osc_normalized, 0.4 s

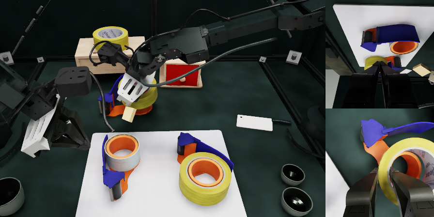R 82 80 78, 38 37 -85, 88 -43 21, 17. L -152 150 141, 4 -59 -81, 100 4 2, 0. Camera -502 23 510, 77 -5 -63, -5 -100 2

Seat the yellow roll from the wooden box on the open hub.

[0.015, -0.010, -0.016, 0.088, 0.156, 0.007, 1.00, 0.000, 0.000, 0.000, 0.000, 0.000, 0.000, 1.00]
